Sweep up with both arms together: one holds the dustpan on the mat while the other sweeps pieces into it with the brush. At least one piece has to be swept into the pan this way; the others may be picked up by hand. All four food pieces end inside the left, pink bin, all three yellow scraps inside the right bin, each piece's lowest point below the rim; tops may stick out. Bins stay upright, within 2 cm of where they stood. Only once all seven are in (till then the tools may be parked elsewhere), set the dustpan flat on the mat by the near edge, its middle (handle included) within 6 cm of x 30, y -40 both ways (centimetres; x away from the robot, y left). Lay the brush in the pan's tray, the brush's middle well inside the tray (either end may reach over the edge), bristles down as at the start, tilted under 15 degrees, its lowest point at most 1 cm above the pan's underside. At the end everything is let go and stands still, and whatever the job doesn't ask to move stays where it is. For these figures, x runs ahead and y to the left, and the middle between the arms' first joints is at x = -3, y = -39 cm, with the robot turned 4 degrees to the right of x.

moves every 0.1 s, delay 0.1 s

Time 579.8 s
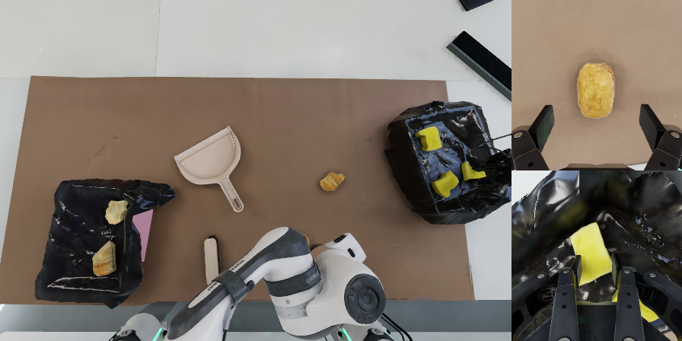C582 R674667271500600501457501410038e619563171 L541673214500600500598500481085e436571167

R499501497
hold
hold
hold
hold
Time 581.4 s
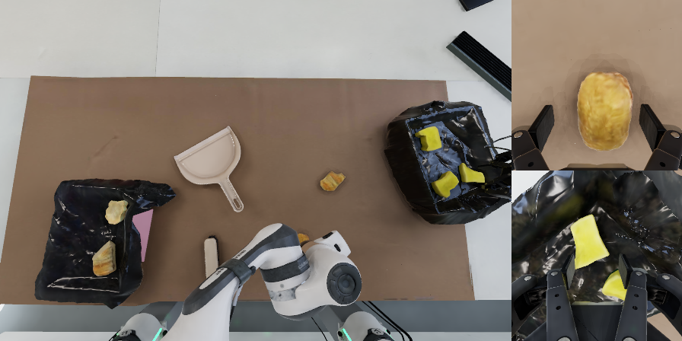C582 R666654268498600501463501407056e615558162 L539689213499600499598501479077e439575170

R420486460499476498500 L509505503501498499460
R413501452498474498500 L509505503501498499460
R413507449499473497500 L509505503501498499460
R417508449500473497500 L509505503501498499460
R446505462501481496500 L509505503501498499460
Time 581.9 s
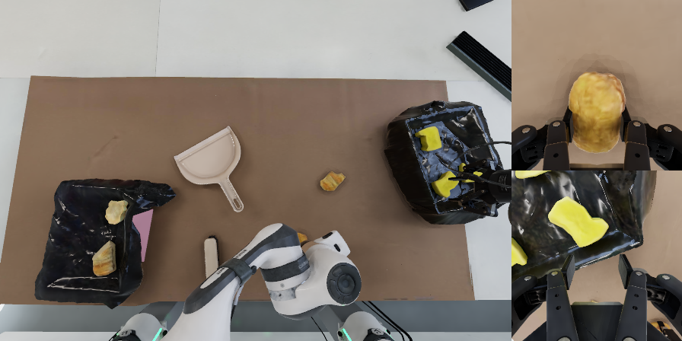C582 R632653254496600499495499400056e606552146 L539689213499600500598501480043e439575170

R474502476501489496500 L508505502500499499460
R497500489501495496500 L507504502500499499460
R507500497501498497500 L505503501
R509500501 L504503501
R509500502 L502502500
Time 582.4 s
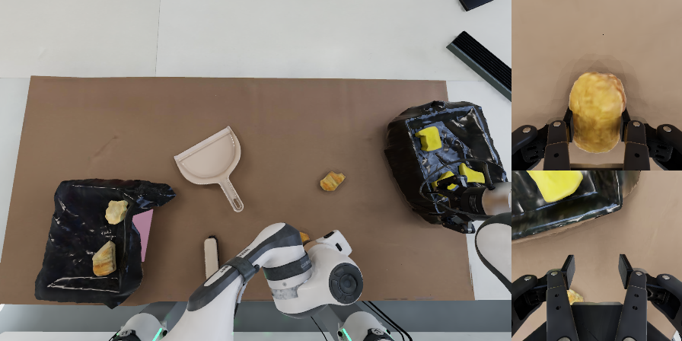C582 R627654249498600500501500400056e603551138 L541689214499600500598501481043e440576171

R507500501
R504500501
hold
hold
R498500501
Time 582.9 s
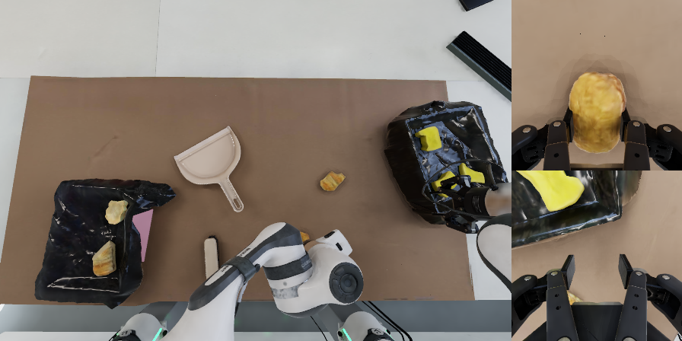C582 R629653249500600500502500400056e603551138 L541689214499600500598501481043e440576171

hold
hold
hold
hold
R474502489500492500500 L500492500
R447504476500484500500 L499482500
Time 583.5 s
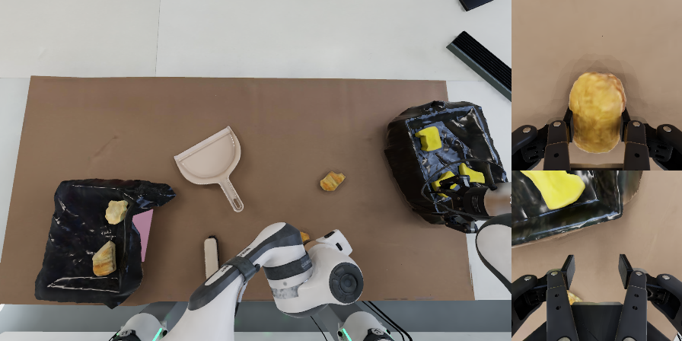C582 R628654249500600500503500400056e603551136 L541689214499600500598501481043e439575171

R423505464500477500500 L485465499499499500490
R411503455501475500500 L470449498
R409501451502474500500 L439448496499496501490
R411500450503474501500 L412452492498495501490
R412501450502474502500 L390462488497495502490
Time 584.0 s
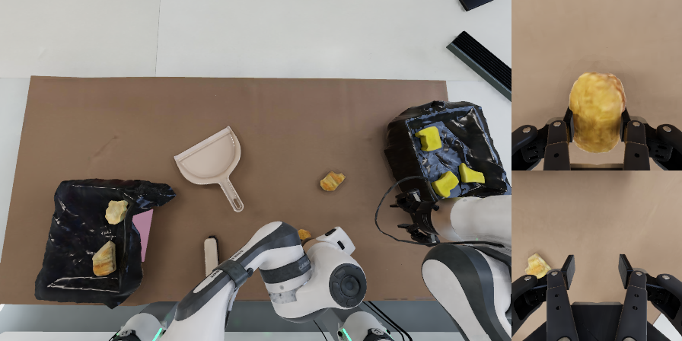C582 R597657237502600498534497406056e600551126 L536679218502600502599499486043e434570166

R413502452502474503500 L379470485498496502490
R413503453502474503500 L378476484499495501490
R413503455501474503500 L380479483499495501490
R414503455501474503500 L382480483500495500490
R414503456501474503500 L385480484500495500490
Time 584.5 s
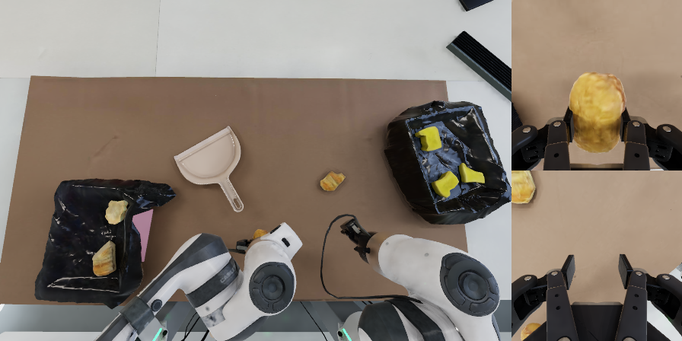C582 R560659219502600500567498426056e600553115 L494670218499600500600501494043e414556145

R414503456500474503500 L387481485500494499490
R414503457500474503500 L389481485500494499490
R412503458499474503500 L390482484500494499490
R410504459498474503500 L391482482499494499490
R406505461497474503500 L393483480498494498490
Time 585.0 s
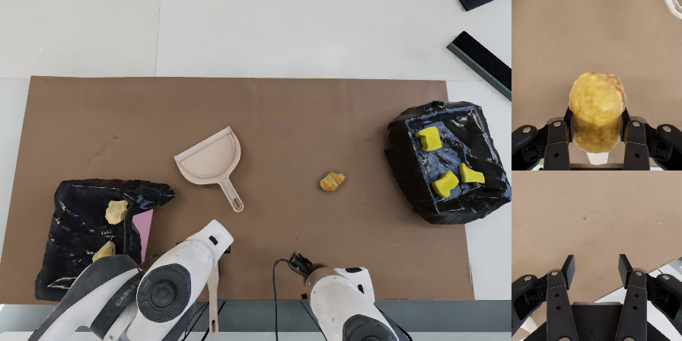C582 R533660203503600504587500450056e600553114 L460664221498600502600502503043e403553126

R402507462496474503500 L396483479498495498490
R400508463494474502500 L398484477498495497490
R400509463494473502500 L399484476498495498490
R400509465494473501500 L410486475499496499490
R400509465495473500500 L421488474499497500490
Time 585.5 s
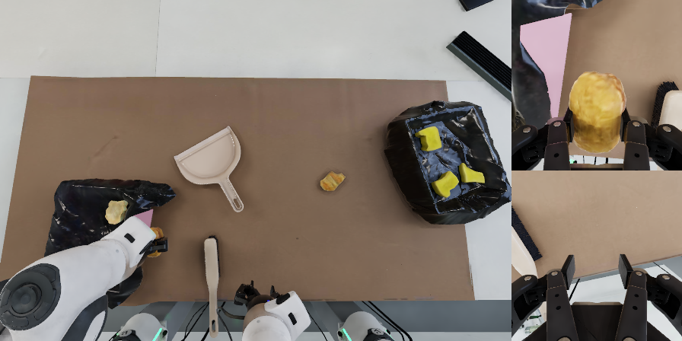C582 R500662188500600505598500482056e593552125 L423658221500600501599500513043e396555110

R405509467495475500500 L443492474
R410508469494478500500 L460496475
R432513478494486500500 L464497475499501500490
R453517486494492500500 L460496474498500500490
R474514494495498499500 L440493470498499500490
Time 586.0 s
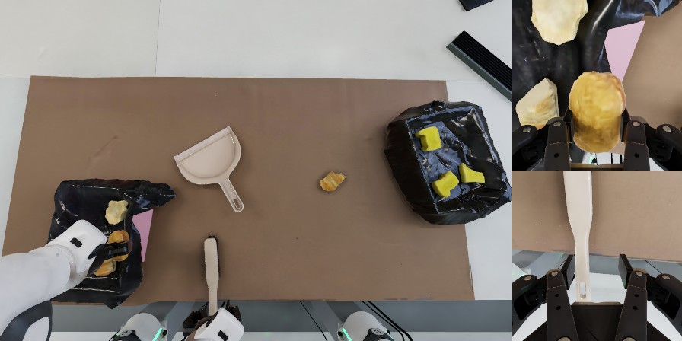C582 R473667177500600503599500512056e581554143 L404655219499600501599501517043e395558102

R485507498496500499500 L423489465499498499490
R489501498 L416491461499497499490
R491497498 L417494458500497498490
R493497498 L438507461
R493497498 L459520465499500498490
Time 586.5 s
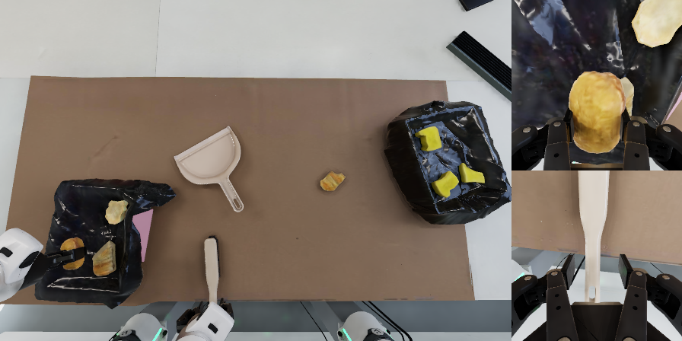C582 R471668177500600501599500513056e578556147 L375652213498600501597501524042e395560097

R495499498 L481532472
R496500498 L493540479
R497501499 L499540484500503499490
R499502501 L501538486500503499490
L501527487499503499490
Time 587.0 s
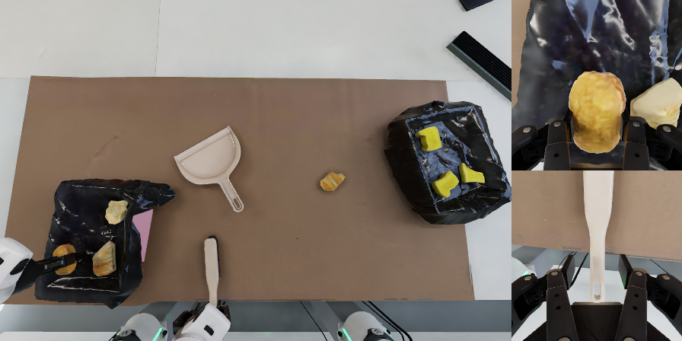C582 R469668176500600500599500511056e577557148 L370663209499600501597501525042e396560097

L500516488499503499490
R502499501 L499509489
R501499500 L499505489
L499504489
L499504489
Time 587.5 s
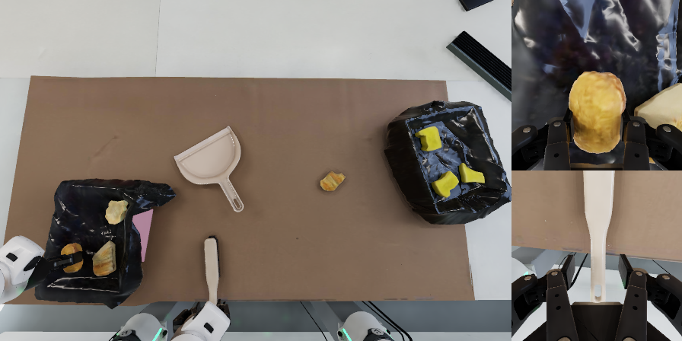C582 R469668176500600499599500511056e577557149 L370667209499600500597501525042e396559099

R502499500 L500504489
R502499500 L501502491
R502499500 L503500494
R502499500 L504498497
R502499500 L504497498
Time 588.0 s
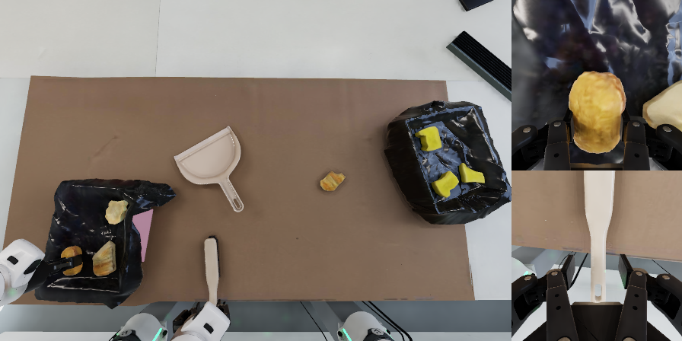C582 R469668176500600499599500511056e577557149 L369668206500600499597501523042e397559098

R502499500 L503498499
R502499500 L502498500
R502499500
R502499500
R502499500
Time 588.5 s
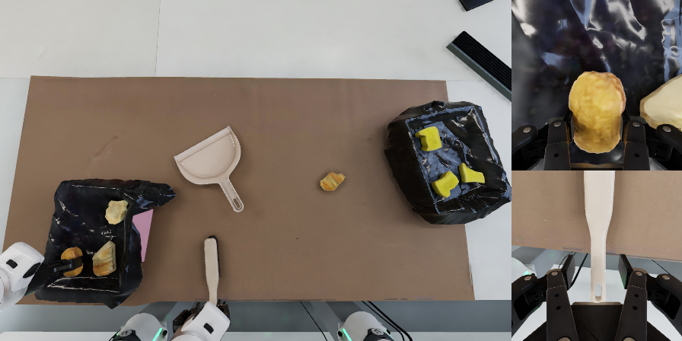C582 R469668176500600499599500511056e577557149 L370668206500600500597500522042e397560096

R502499500
R502499500
R502499500
R502499500
hold
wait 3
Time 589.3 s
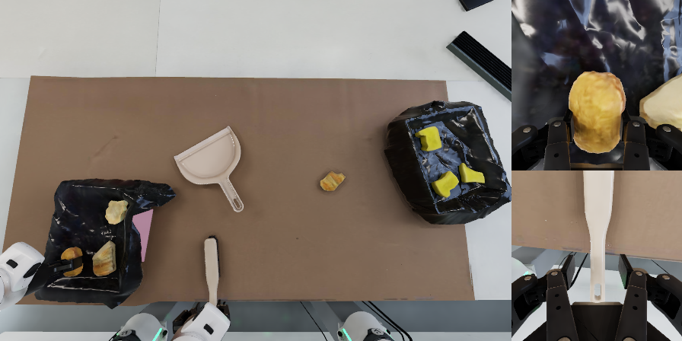C582 R470668176500600500599500511056e577557149 L370667206500600500598500522042e397560096

hold
hold
hold
hold
R499508500 L500500500500500500518
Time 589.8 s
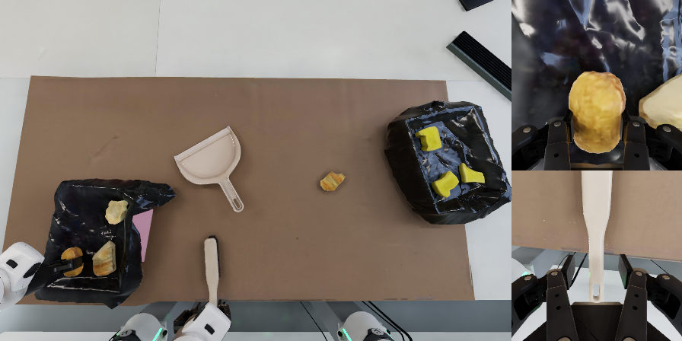C582 R470668176501600500599499511056e577557149 L370667206500600500597500522042e397560096

R499517499 L500500500500500500518
R499526499 L500500500500500500518
R498533500 L500500500500500500513
R496535501
R493535501
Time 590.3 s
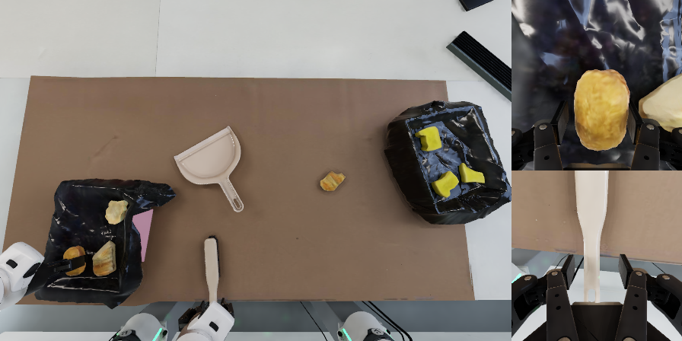C582 R473674176501600501599499512056e576557150 L370667206500600500597500522060e397560096

R490530500
R489524500
R488518499
R489513499
R489510498
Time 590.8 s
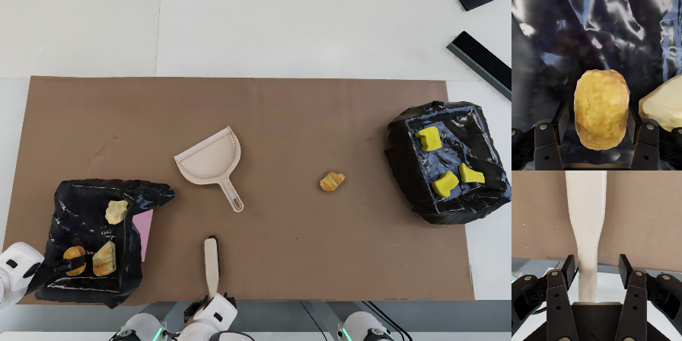C582 R473679176501600500599499512056e575558152 L370667206500600500597500523060e397560096

R489509498
R489509498500501501460
R489509499500501501460
R490509499499501501460
R492507499499501500461
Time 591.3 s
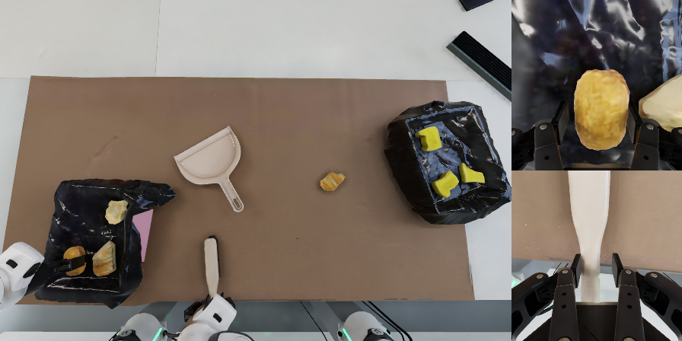C582 R471680176500600501599500511025e574559153 L370667206500600500597500523060e397560096

R494503501499500500475 L500491500
R496502502499500500476 L500482500
R497493502499500500477 L508460505501499500507
R498484501499500500477 L517441509502498500507
R502458502 L541443519505496501507
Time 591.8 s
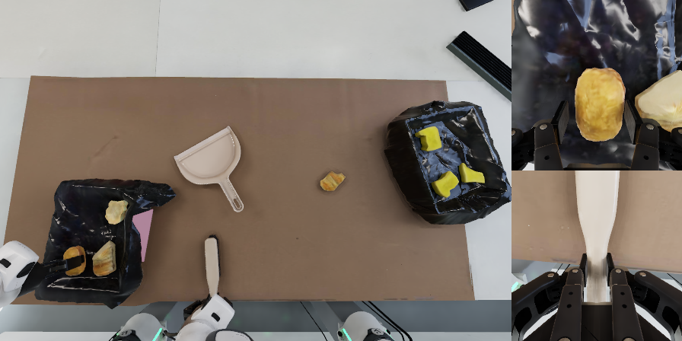C582 R470680176499600501599501510024e574559153 L371660207500600499597500523066e398560096

R507434503499499499490 L563453528508494502500
R527419513499496499490 L581477534509493503500
R548413522500493500490 L589496535509493503500
R572434533501490500490 L589507539510492503500
R589457539502489500490 L587513543510492503500
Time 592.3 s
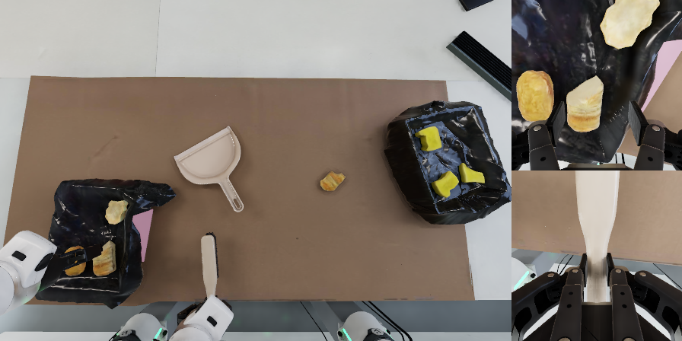C582 R478657185500600498599500516024e582555143 L402649221496599510595501531066e401560098

R599483542502489500490 L586516545510491502500
R603498541501489500490 L586515548509491502500
R602504540500489500490 L588514550509491502500
R597503539500489502490 L589512551509492502500
R593502539500489503490 L589512552509492502500
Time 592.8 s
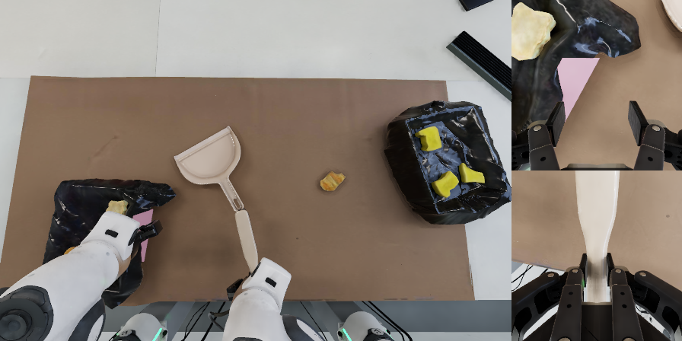C582 R513658206503600498596497529024e593551131 L436655235491597521591500540066e406555115

R590500538501489503490 L585511554509492504500
R589500538501488503490 L584511556509492504500
R588499538501488503490 L585511558510492504500
R589499540502488502490 L582510556509492503500
R589499541502487502490 L577511552508492503500
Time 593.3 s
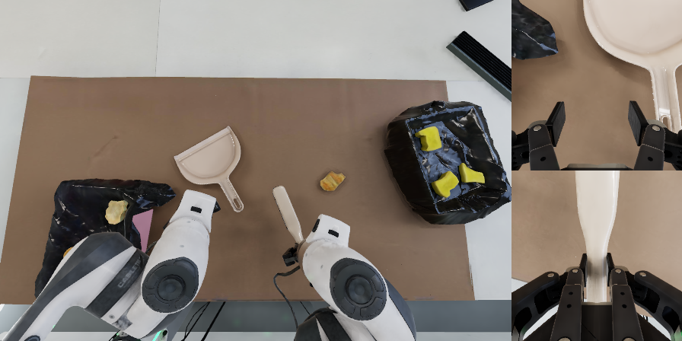C582 R545660225502600496591500542024e598551130 L468659251482594530587501549066e411555141

R588500541502487501490 L555514541505494502500
R586500542502487501490 L536517531504496501500
R584502543501487501490 L518513520503497501500
R581505546500487501490 L506506512503498502500
R580505550500487501490 L501498507504499503500
